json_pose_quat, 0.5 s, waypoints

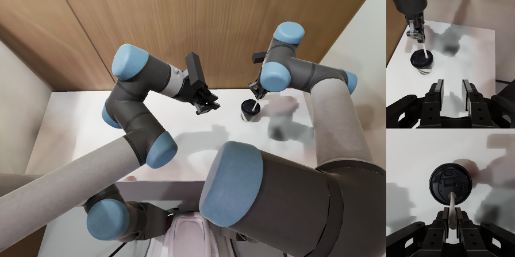R 465 -289 215, 0 0 -100, 18 -98 0, 9. L 331 -81 367, 12 -70 -70, -99 -17 0, 24. Camera -14 -31 869, 45 2 -89, 0 -100 -2
{"right": {"position": [0.465, -0.289, 0.215], "rotation": [0.001, 0.996, 0.089, 0.001], "gripper": 0.009}, "left": {"position": [0.331, -0.081, 0.367], "rotation": [0.248, 0.707, -0.594, 0.294], "gripper": 0.024}}

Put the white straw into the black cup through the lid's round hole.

{"right": {"position": [0.465, -0.289, 0.208], "rotation": [0.001, 0.996, 0.089, 0.000]}}
